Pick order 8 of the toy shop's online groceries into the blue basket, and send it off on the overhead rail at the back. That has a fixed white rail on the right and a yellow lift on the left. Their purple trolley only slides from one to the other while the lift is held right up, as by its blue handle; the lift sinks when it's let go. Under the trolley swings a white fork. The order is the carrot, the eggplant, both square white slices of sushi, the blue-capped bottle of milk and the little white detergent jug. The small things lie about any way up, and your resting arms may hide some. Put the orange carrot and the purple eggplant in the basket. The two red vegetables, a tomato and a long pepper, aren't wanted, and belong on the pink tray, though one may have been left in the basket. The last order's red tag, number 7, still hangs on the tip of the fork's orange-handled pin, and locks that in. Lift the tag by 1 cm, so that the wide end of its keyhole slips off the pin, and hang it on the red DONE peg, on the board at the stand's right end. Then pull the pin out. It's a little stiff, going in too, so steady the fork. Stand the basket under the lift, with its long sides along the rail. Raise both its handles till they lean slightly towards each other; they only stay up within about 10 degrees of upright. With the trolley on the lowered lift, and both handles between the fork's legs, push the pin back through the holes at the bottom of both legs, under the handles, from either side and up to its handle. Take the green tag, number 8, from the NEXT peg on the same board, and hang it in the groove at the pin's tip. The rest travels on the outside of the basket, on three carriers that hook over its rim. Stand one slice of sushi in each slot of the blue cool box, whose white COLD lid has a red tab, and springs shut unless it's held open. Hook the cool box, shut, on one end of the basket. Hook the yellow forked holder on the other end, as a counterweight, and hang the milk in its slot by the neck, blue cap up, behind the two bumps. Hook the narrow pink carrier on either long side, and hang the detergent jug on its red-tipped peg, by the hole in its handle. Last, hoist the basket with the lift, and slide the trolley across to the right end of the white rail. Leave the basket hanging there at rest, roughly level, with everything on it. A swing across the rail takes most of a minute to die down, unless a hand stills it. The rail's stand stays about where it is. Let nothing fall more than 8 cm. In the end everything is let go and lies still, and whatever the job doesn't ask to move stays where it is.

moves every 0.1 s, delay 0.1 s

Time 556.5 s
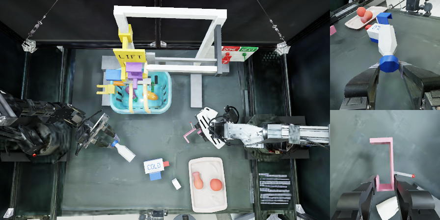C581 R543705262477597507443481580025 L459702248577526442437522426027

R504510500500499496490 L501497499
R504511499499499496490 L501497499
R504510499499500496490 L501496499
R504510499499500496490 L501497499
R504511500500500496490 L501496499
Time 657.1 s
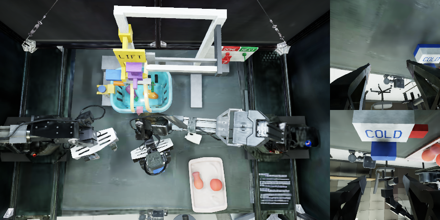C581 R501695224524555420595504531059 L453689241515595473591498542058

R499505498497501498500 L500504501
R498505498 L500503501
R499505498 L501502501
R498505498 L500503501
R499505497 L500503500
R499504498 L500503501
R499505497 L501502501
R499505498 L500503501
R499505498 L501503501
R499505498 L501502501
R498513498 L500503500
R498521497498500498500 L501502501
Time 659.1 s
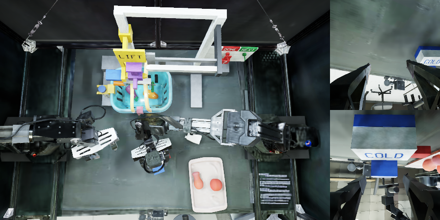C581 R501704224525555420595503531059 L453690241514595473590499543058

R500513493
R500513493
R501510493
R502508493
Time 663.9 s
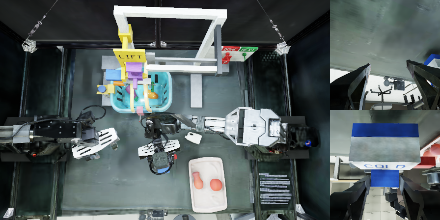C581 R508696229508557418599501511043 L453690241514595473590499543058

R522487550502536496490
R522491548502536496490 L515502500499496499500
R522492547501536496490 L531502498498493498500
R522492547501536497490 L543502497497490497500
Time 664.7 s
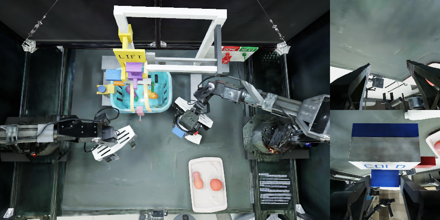C581 R522687266450567445573499432043 L474692241522594473581498558058

R508498553501535497490 L549502494497489497500
R504499556501536497490 L549501494497489497500
R500500557501535497490 L549501494497489497500
R499502558502535496490 L546500494497490496500
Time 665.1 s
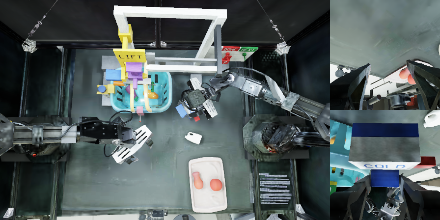C581 R524684286433570474538502408043 L491694240528592473572498570058

R498502558502535496490 L542499494497491496500
R490502547502527498490 L527498495498495497500
R483501536502519499490 L513497496
R485504520500510500490 L504496497
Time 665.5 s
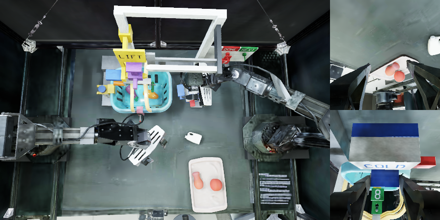C581 R523683302431572501504505400043 L501695239532591474566498575058

R490506507499504499490 L502496498
R492507501 L502495498
R493507500 L501496498
R493507500 L502495498
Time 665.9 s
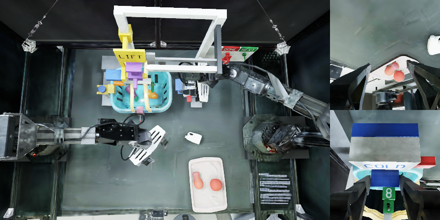C581 R522683304431573504501506400043 L501695239532591474566498575058

R494507500 L501495498
R494507500 L501496498
R494508500 L501495498
R494507500 L501496498
R494507500 L501496498
R494507500 L501496498
R494507500 L501496498
R494508500 L501496498
R495505499 L501496498
R497503499 L501496498
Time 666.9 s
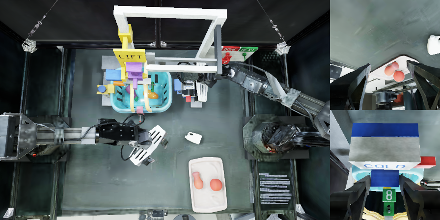C581 R522684304432573503501505400043 L501695239532591474566498575058

R497502499 L501495498
R497502500 L501496498
R497501500 L500496498
R498502500 L500496499
R498502500 L500496499
R498502500 L501497500
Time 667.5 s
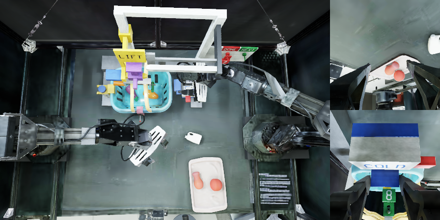C581 R521685304432573503501505400043 L501695239532591474566498575058

R498502500 L500497499
R498502500 L500497500
R498501499 L500496499
L500496499
L500496499
L500496500
L500496500
R494498499 L514501502499496498500
R489495498 L528506504497493497500
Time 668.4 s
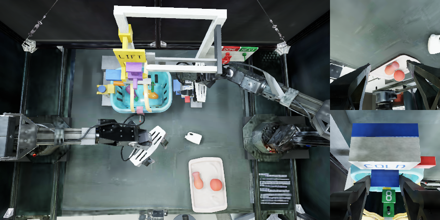C581 R521685304432573503500504400043 L502694239533591474566498575058

R485496496501499500490 L538511507496490497500
R486498498 L540516511495489498500
R490499500 L530513512497492498500
R491500501 L530513515497492498500
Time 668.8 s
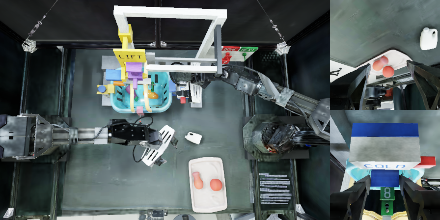C581 R516684303432573502501504400043 L513697239539588473558499581058

R490500501 L534514516496490498500
R492500500 L527512514497492499500
R496499500 L528512517497492499500
L530513519496491498500
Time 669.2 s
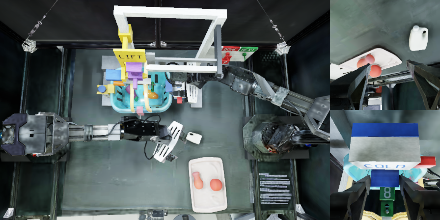C581 R513684303432573502501504400043 L524700243544586474550500586058

L524510516497493498500
L522510517497493499500
L521509517497493499500
L520509516498494499500
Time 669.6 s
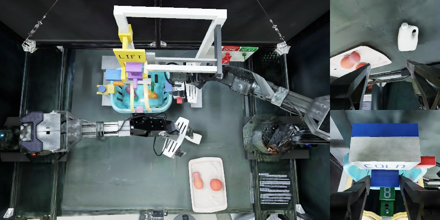C581 R513684303432573502501504400043 L533704247548584474544503590058

L516508515498495499500
L513506514498496499500
L511505513499496499500
L510504512499496499500
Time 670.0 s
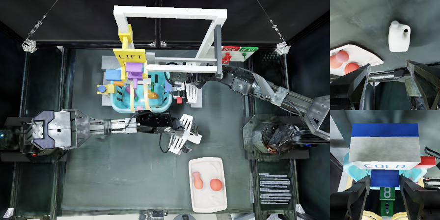C581 R513684303432573503501504400043 L537706250550583475540504592058

L509504510499497500500
L508504510499497500500
L507504512499497500500
L506504511499497500500
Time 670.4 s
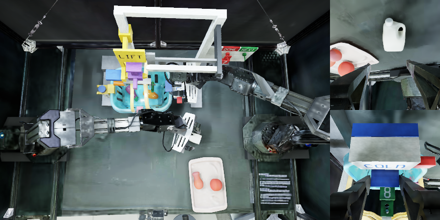C581 R513684303432573503501505400043 L540707252551582475538504592058

L504504509
L502502507
L500502506
L500502507
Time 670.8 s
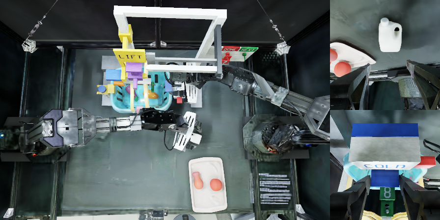C581 R513684303432573503501505400043 L541707253552582475537505593059

L500502507
L500501507
L500502507
L500501506
L500503506
L501501506
L500501506
L500501506
L500502507
L500501506
L500501507
L500501506
L500501506
R499504500500499503490 L501510505503499502500
R500508499499497505490 L502519504505499503500
R502512499499498505490 L503522503507500504500
R504517498497500503490 L503520500506501503500
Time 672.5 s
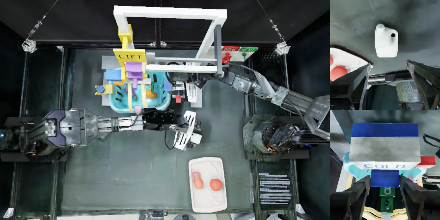C581 R512683304427569502503506400043 L542712255549585480535502594059

R504517497497500502490 L503516497505501503500
R504516496498500504490 L503513498503500502500
R505515496498500506490 L503511498
R506515497497501506490 L503510499
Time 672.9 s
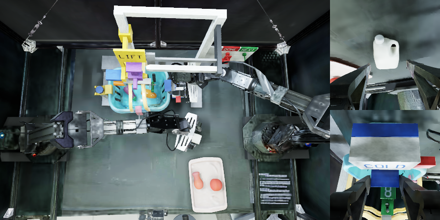C581 R512685304423563501504507400043 L542716254547587483536499593059

R506515497496501506490 L503509500
R505513497496501503490 L502506499
R504511495497500501490 L502506499
R504511495 L504506498
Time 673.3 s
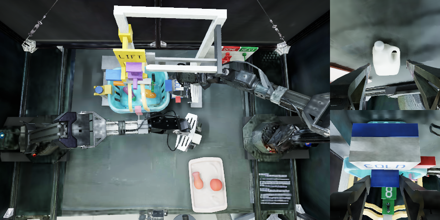C581 R513687305418558502502506400043 L543719254547587483535499594059

R504510495 L503506499
R504510496498499498490 L502503499
R504511495498499498490
R504510495498499498490 L501501500500501500460
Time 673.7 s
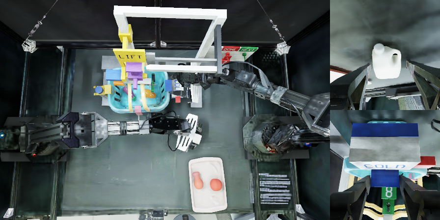C581 R513687304418558502502506400043 L544720253547587483536499593059

R504510495498499498490 L500501500500501500460
R504510495498499498490 L500501500501500500460
R504511495498499498490 L500501500501500500461
R503509495498499498490 L500501500500500500461
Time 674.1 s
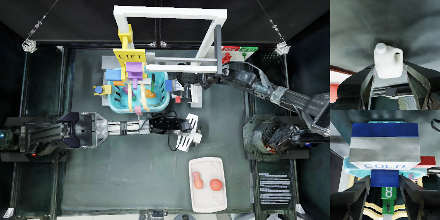C581 R513687304418557502502506400043 L544720253547587483536499593039

R503510494498499498490 L500501500500500500461
R504509495498499498490
R504509496
R504510496498499498490
R504510495498499498490
R503510495
R503509495
R504511495498499498490
R504509496
R504510496
R504510496498499498490
R504510496498499498490
R504510495498499498490
R504510495498499498490
R504509496
R504510495498499498490
R503509496
R504510495498499498490
R504509495
R504510495
R504506496498499498490 L500492499
R503503496498499498490 L499486499
R502499498 L491476497504503503490
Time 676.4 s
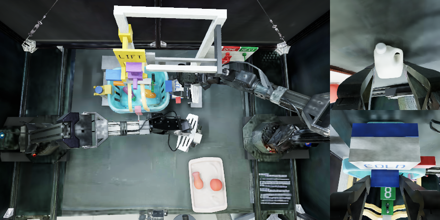C581 R513687304419558501503505400043 L544720253546587483535499594039

R500495499 L484466495508506504490
R497493500 L471463497516511507490
R494492501 L459468500522515510490
R494494501 L452474503525517513490
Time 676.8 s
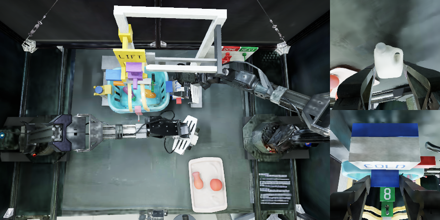C581 R513687304420559500502503400043 L535713252535593493547489588039

R493496501 L450477505526516513490
R494498499 L451478506527516513490
R495500497 L452479507527515513490
R496500497 L453479507528515513490
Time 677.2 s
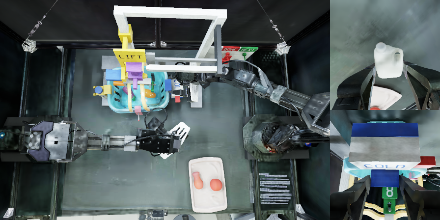C581 R512686305419559501502504400043 L518709252518597517566475571039

R496500496 L454480507528515513490
R496500497 L455480508528515513490
R496500497 L456481508529515513490
R496500497 L458482508529515512490
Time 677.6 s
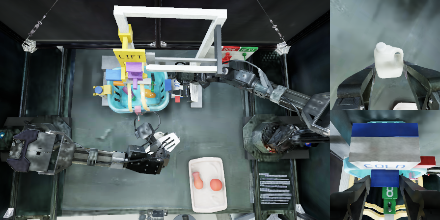C581 R512686305419559501502504400043 L504705253508591541581470551039

R496500497 L459481508529515512490
R496499497 L461482508529515512490
R496499497 L461483509529515512490
R496499496 L467484507526514510490
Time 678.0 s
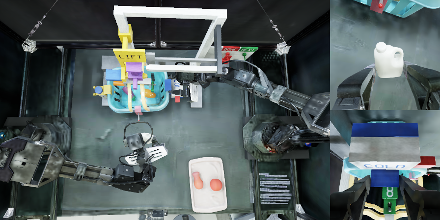C581 R512686305419559501502504400043 L489700253505571570594472521039

R497500497 L473485507523512508490
R496500496 L484489506514507504490
R496499497 L492492506507503502490
R497500497 L497494506503500500490
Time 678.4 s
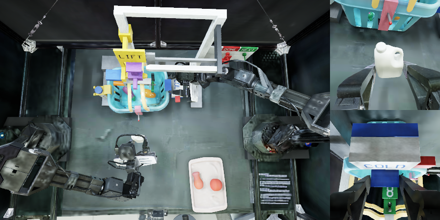C581 R512686305419559501502504400043 L483698253509558581597477506039

R497499497 L498494506
R497500497 L498495506
R496499496 L499494506
R496499497 L498495506
R497500497 L498495506
R496499496 L498495506
R496499496 L499495505
R497499497 L499495505
R496499496 L499495506
R497500497 L499495505
R496499497 L499495506
R496499497 L499495504
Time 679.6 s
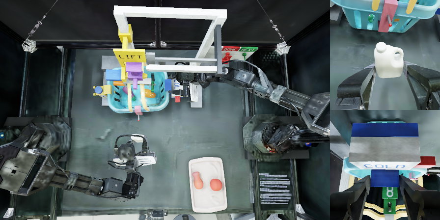C581 R512686305419559501502504400043 L483697254509557582597477506039

R497500497 L499497503
R497500497 L499499503
R496499496 L499500503
R496500496 L499499503
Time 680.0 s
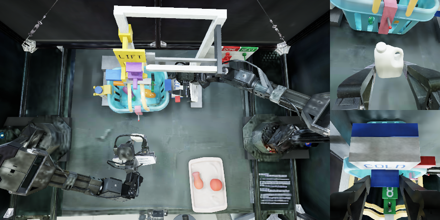C581 R512686305419559501502504400043 L482696254509557582597476506039

R496499496 L500499502
R497499497 L500499502
R497499497 L500500503
R497499497 L500499502
R496499496 L500499502
R496499496 L500500502
R497499497 L500500502
R497500498
R498500498
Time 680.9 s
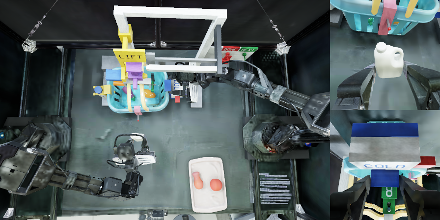C581 R512686304419559501502504400043 L482696254509557582597476506039

R497500498
R498501498
R498500498
R498500498
R498500498
R498501498
R498500498
R498500498
R498500498
R498500499
R498499499500499498490
R499499499500499496490
R499499499500498494490
R500499500501498494490
R500499500501498494490
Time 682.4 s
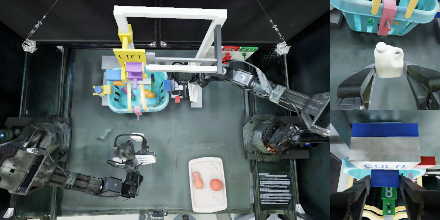C581 R512686304423563500503503400043 L482696255509557582597476506039

R499499500501498494490
R496499500501499494490
R495501500501499495490
R494500500501499495490
